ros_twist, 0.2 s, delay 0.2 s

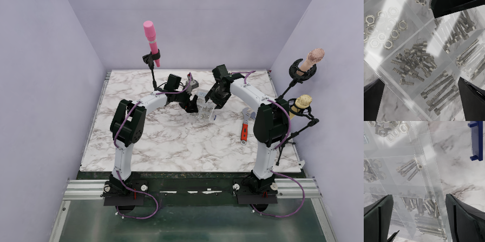R 424 -130 99, 36 7 -93, -55 -79 -27, 54. L 417 -31 85, 18 -82 -53, -86 -40 32, 77. Camera -119 46 840, 50 -1 -86, -1 -100 1

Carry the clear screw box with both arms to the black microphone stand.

right_twist: {linear: {x: -0.006, y: 0.010, z: 0.005}, angular: {x: 0.01, y: -0.01, z: 0.01}}
right_gripper: {position: 0.053}
left_twist: {linear: {x: -0.001, y: 0.017, z: 0.005}, angular: {x: 0.01, y: 0.00, z: 0.01}}
left_gripper: {position: 0.076}
